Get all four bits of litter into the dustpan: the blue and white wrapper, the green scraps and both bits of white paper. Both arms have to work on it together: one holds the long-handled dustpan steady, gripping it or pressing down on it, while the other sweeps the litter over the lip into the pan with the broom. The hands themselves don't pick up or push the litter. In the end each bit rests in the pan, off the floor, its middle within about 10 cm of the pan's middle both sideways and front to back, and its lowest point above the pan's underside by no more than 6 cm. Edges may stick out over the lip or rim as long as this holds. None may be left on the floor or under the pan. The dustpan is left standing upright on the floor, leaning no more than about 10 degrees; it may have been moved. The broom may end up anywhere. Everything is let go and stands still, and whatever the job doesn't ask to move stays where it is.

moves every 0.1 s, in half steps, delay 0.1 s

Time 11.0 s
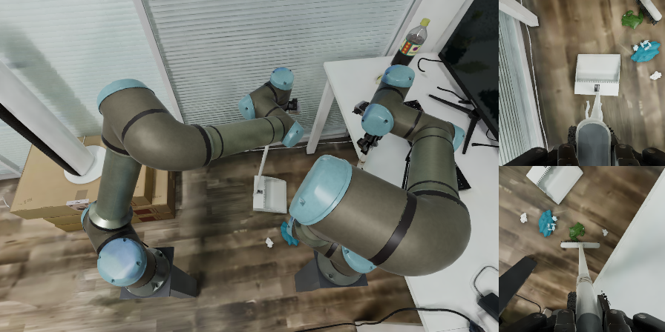C560 R604702381511599492581495559022 L523726424499599514497514401028

R501500502499506498490
hold
hold
hold
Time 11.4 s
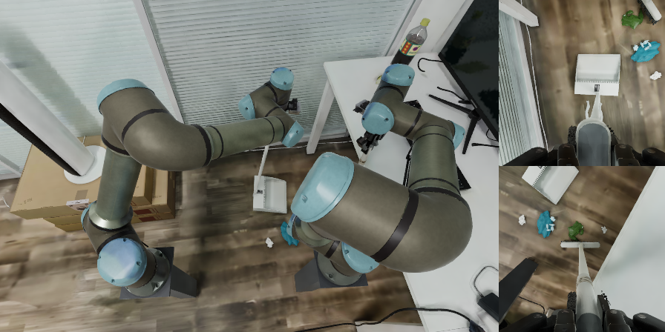C560 R605702381511599492583495555022 L523726424499599514497514401028

hold
R499500496 L499504498
R499502492498502501490 L497508499
R504526482 L497512499
R511548477 L496512499
R511540482503510503490 L496510499
R510514492508520506490 L496508499
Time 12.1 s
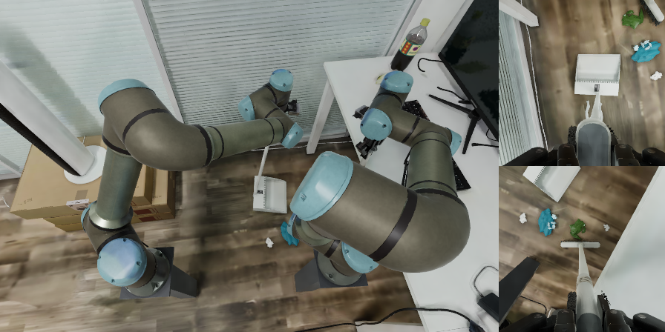C560 R606708378511599491584496554022 L523727424500599514497514401028

R502496506513520508490 L497508499
R496496514515512507490 L497506499
R480498547510496505490 L497506499
R469500576505488502490 L497504499
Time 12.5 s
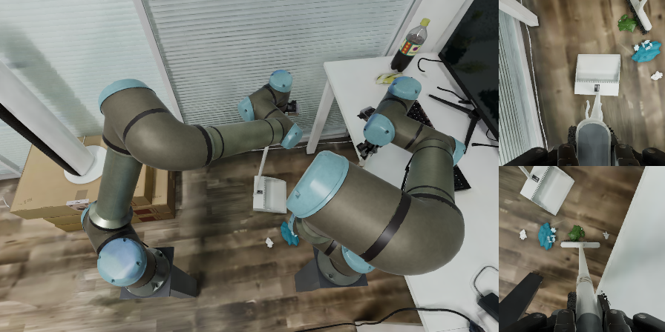C560 R605707380506600498589496546022 L523728424500599514497514401028

R457500603503474501490 L497504499
R457498608503468501490 L497504499
R452498607500452500490 L497504499
R452500605500444500490 L499504498
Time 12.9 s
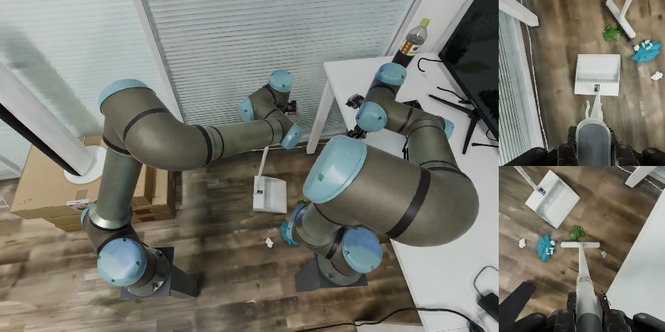C560 R598707397505600500580496560022 L523728424500599515497515401028

R451500597500434500490 L499504496
R451500591500430500490 L499504496
R450500576500430500490 L499504498
R449500566500432500490 L499504498
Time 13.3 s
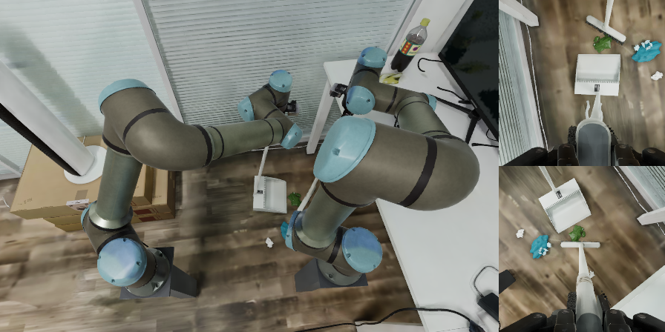C560 R589707414504600502549496587022 L523728424500599515497515401028

R447500554500440500490 L499504498
R445500549502442499490 L499504496
R439500532500460500490 L499504496
R436500522501476502490 L499504498
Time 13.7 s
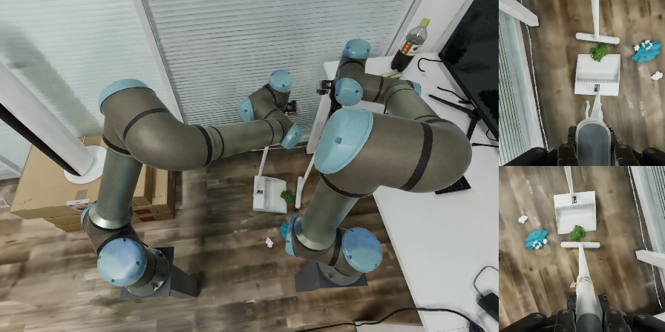C560 R579707424503600504513496599022 L523728424500599515497515401028

R432500511500492500490 L499504498
R433500508 L499504498
R456492502501508502490 L499504496
R478486499500518506490 L499504496
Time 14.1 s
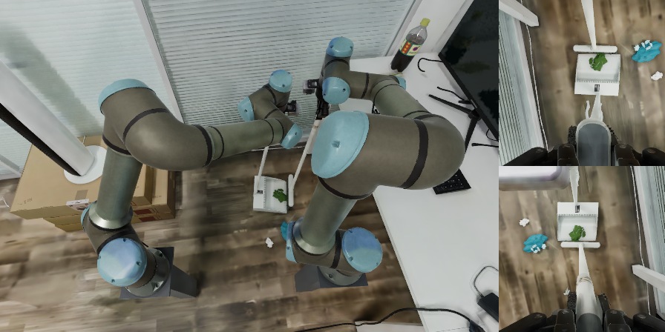C560 R567707426503600504506496600022 L523728424500599515497515401028

R491484486503528509490 L499504496
R488486479505532509490 L499504498
R489490468504524507490 L499504498
R489494468504514505490 L499504496
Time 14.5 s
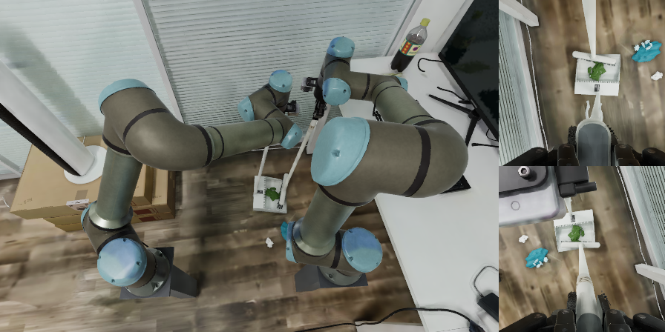C560 R564705423498600505522495597022 L523728424500599515497515401028

R497482480 L499504496
R502470493 L499504496
R530462515499494496490 L499504498
R554464528498486494490 L499504498
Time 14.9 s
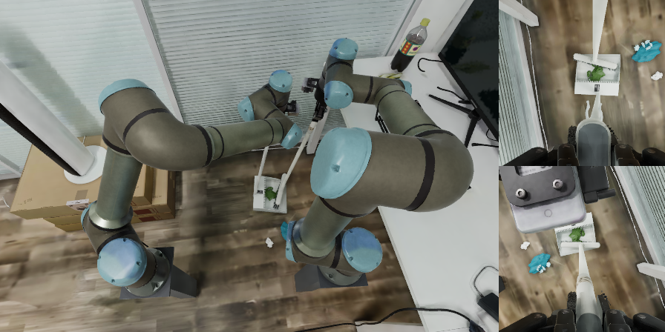C560 R563702420497600507526494596022 L523728424500599515497515401028

R588478510496488493490 L499504496
R601492480496496493490 L499504496
R609500435496510495490 L499504496
R605502411499520496490 L499504498
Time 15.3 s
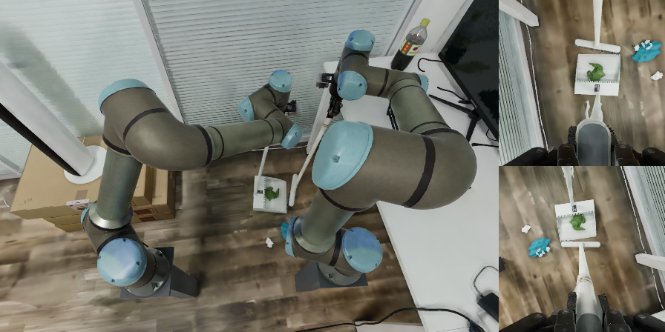C560 R578698419501600504521496598022 L523728424500599515497515401028

R601504387499528498490 L499504498
R596506385501530497490 L499504496
R584506389499532496490 L499504496
R574506396498534494490 L499504496
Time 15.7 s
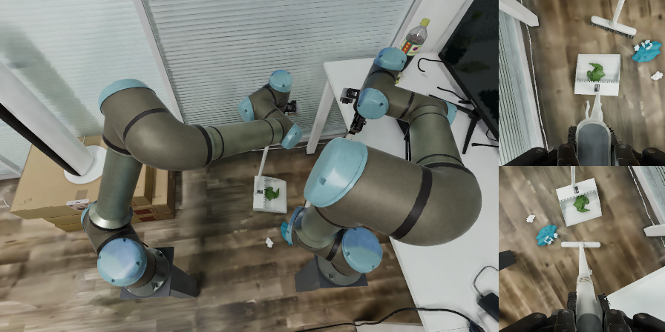C560 R596699399503600503537496593022 L523728424500599515497515401028

R548508418494534489490 L499504498
R527510436494534487490 L499504498
R502514470491530486490 L499504496
R496514489491526486490 L499504496
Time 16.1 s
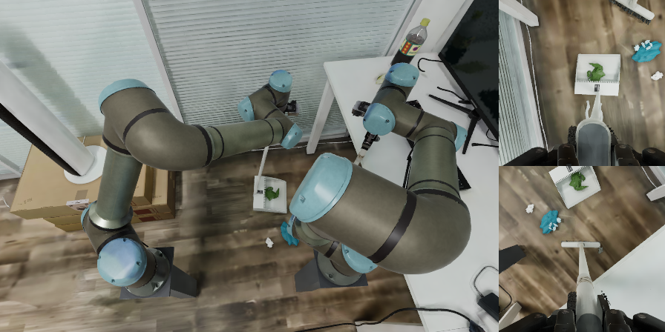C560 R604701385510600498556496583022 L523728424500599515497515401028

R491514503492518490490 L499504496
R496508508495512491490 L499504498
R498504507497504497490 L499504498
R501500504 L499504496
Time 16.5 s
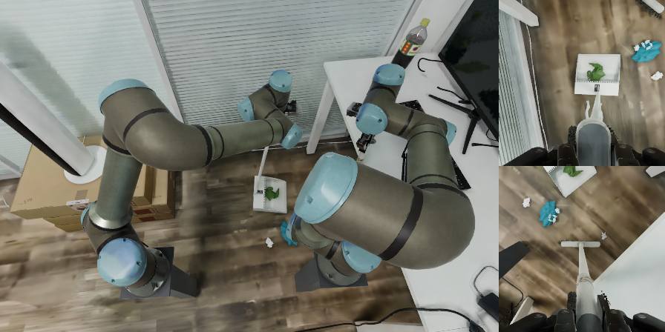C560 R603703384515598492564496576022 L523728424500599515497515401028

L499504496
L499504496
L499504498
L499504498
L499504496
L499504496
L499504496
L499504498
L499504498
R501512508500502500490 L499504496
R499524515499502498490 L499504496
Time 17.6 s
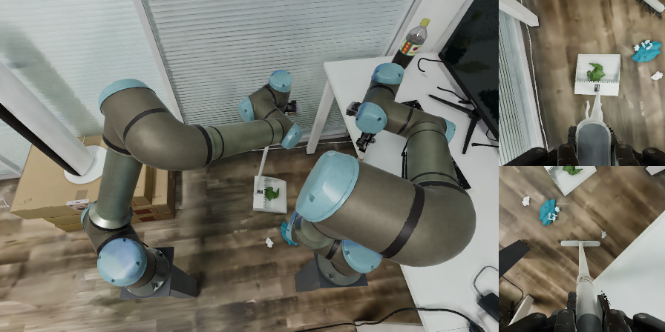C560 R603703385516598492564496576022 L523728424500599515497515401028

R498534526497504497490 L499504496
R496536531 L499504498
R493528547497502497490 L499504496
R492518562496500495490 L499504496
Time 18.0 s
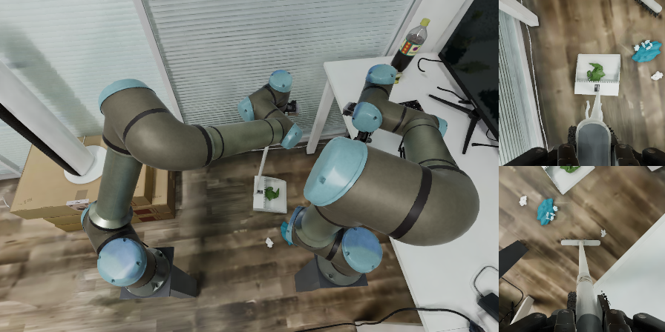C560 R603709390517598490566497575022 L523728424500599515497515401028

R486514583493500492490 L499504496
R482518595491500492490 L499504498
R480520602493498492490 L499504498
R482520601493498492490 L499504496
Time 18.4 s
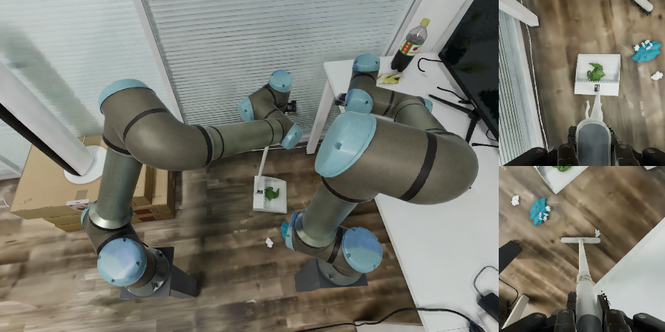C560 R600712407522597486565496576022 L523728424500599515497515401028

R491508548500488500490 L499504496
R501496497507480508490 L499504496
R500500500500500500490 L499504498
R500500500500500500490 L499504498
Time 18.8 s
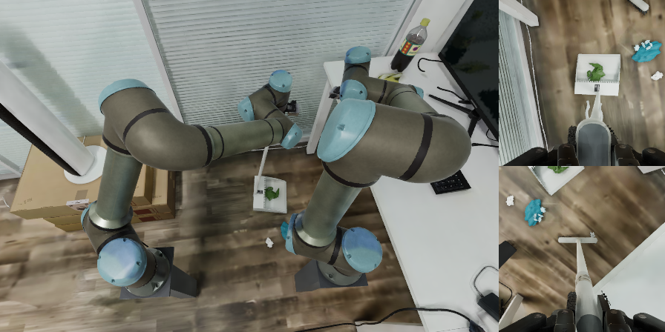C560 R600712412522597488560496580023 L523728424500599515497515401028

R497502503496512495490 L499504496
R499498485 L499504496
L499504496
L499504498
